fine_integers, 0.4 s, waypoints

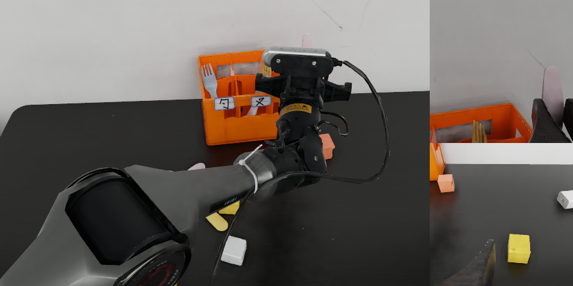R 170 -317 126, 92 -11 -38, -10 -99 5, 100. L 515 -105 191, 97 -26 3, -26 -97 2, 21. Camera 18 38 558, 66 2 -75, -1 -100 -4
16994,-31696,12562,25325,-899,16892,9980,51500,-10517,19093,20414,-2455,20973,2067

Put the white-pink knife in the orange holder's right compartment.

16998,-31700,12573,25320,-898,16894,9980,51513,-10296,16561,20596,-2597,20901,1648
